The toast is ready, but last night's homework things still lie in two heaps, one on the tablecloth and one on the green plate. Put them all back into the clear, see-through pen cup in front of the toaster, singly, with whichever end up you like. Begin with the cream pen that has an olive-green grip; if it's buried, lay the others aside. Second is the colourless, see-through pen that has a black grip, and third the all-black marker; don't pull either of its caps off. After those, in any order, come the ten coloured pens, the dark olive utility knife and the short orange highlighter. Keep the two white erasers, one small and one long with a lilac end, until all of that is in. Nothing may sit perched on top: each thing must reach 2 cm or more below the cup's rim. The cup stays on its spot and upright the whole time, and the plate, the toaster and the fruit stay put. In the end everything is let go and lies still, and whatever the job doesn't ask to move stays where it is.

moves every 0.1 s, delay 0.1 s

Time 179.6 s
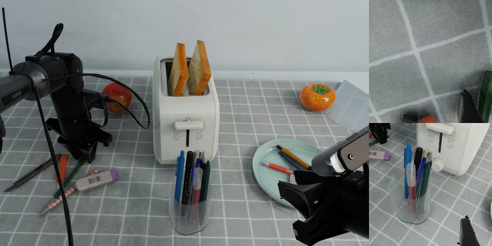C544 R539583310454555570583498556025 L449629360499600500595501469023

L500501499499500500494
L500501498499500500494
L499501498499500500494
L499501498499500500494
L499501498499500500495
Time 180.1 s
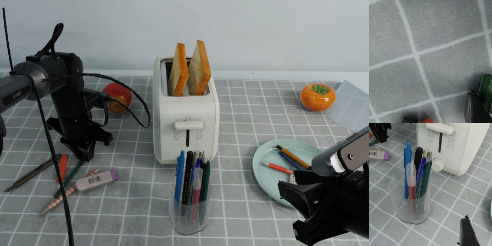C544 R539583310454555570583498556025 L450629361500600501595500469012

L499501498499500500495
L499501498499500500495
L499501498499500500495
L499501498499500500495
L499501498
L499488498501500500507
L499475499503500500500
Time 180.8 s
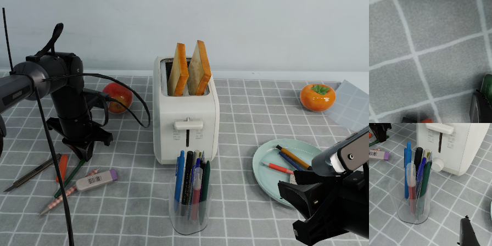C544 R539583310454555570583498556025 L450629361500600501595500469006

L505460496509500499500
L513444495516502498500
L524441493523503497500
L533446494527504496500
L540453492528505494500
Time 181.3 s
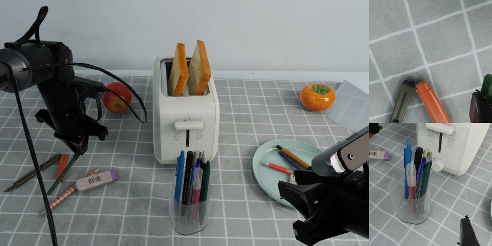C544 R539583310454555570583498556025 L451618356501599512595503468006

L541456490528505493500
L540456490529505492500
L540455490529505491500
L540454490528505490500
L540453489528505489500
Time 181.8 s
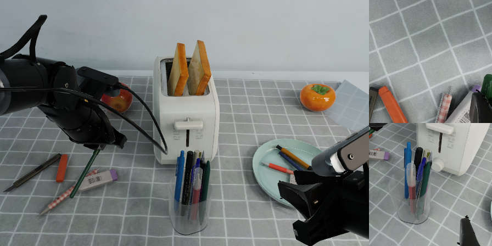C544 R539583310454555570583498556025 L465606350509590543592508462006

L540453489527505488500
L540452488526506487500
L539453488525507484500
L539453487523509483500
L539453486523509482500
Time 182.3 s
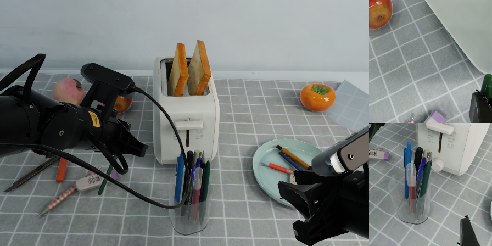C544 R539583310454555570583498556025 L478595344524571566590509457006

L539452484523509482500
L539450483524507482500
L539449482524505482500
L538448482524504481500
L535449483524502481500
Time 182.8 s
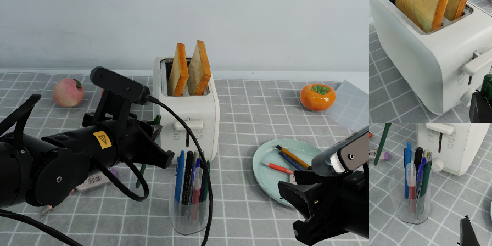C544 R539583310454555570583498556025 L493583338543545578586504449006

L531452484521503481500
L527455484519504482500
L517465489512503487500
L511475493507502491500
L506483496504501494500
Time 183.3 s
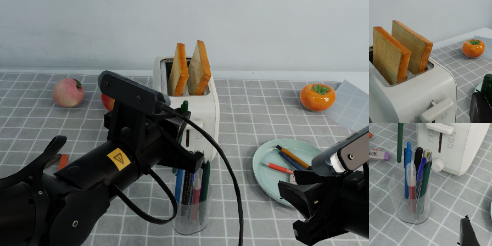C544 R539583310454555570583498556025 L503572333552519583585501447006

L504485497503501495500
L504485497503501496500
L504486497503501496500
L503487497503501496500
L502488498502500497500
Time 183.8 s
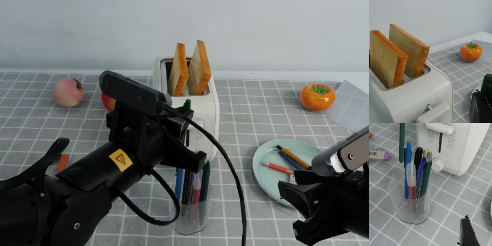C544 R539583310454555570583498556025 L504571333553517583584500446006

L501491499
L500494499
L500497501
L500498501
hold
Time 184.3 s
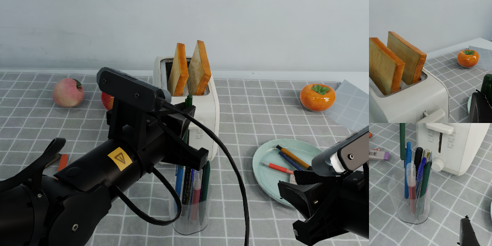C544 R539583310454555570583498556025 L505569332554515583584499446006

hold
hold
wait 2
L499511498500500500500
L497521496501500500500
L496533495
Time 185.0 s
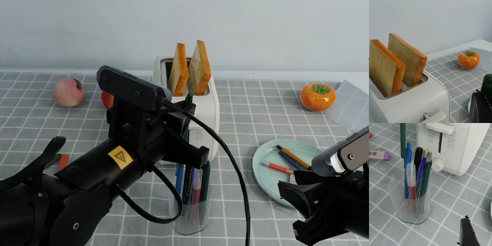C544 R539583310454555570583498556025 L505569332553514584584499446006

L497542494
L498544494
L498543494
L499530495
L499526495
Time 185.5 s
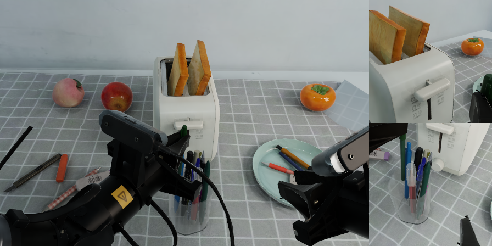C544 R539583310454555570583498556025 L503583331552514584585500447006

L499524495
L499526495
L499523495499502500500
L499519495
L498517496
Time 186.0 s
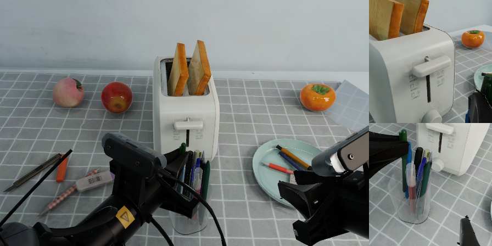C544 R539583310454555570583498556025 L503591330553513584584500447006

L497516497
L497515497
L497515496
L497515496
L497513497
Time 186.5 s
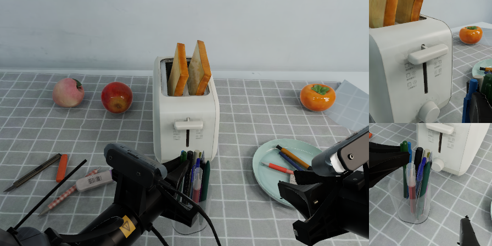C544 R539583310454555570583498556025 L504595329554513583584500446006

L497510497
L497507497
L497507497
L497507497
L497507497
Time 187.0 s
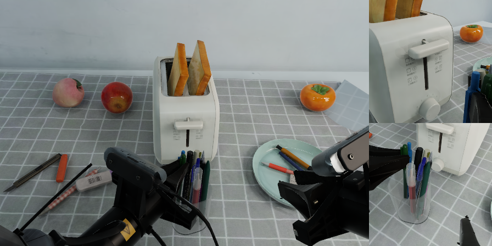C544 R539583310454555570583498556025 L503597329554513583584500446006

L498505498
L499503499
hold
hold
hold
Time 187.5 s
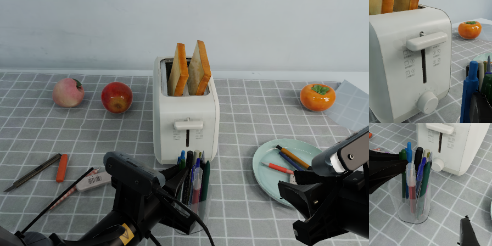C544 R539583310454555570583498556025 L503598328554514583584499445006

hold
hold
L499499500500500500521
L499499500500500500521
L500499500500500500512
hold
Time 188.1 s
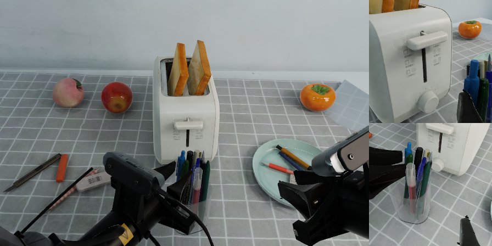C544 R539583310454555570583498556025 L503598328554514583584500445026

hold
hold
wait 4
L495489494498500502500
L490479487496500503500
L480476484492499509500
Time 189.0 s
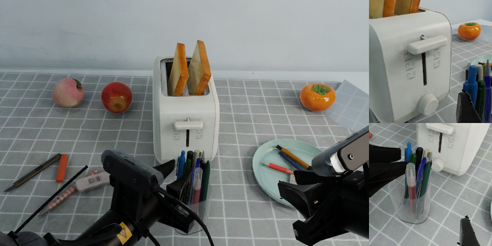C544 R539583310454555570583498556025 L502595327555514583583499445027

L472479484489497514500
L466495495487495519500
L463510505486494522500
L463518513485495522500
L464516516485498520500
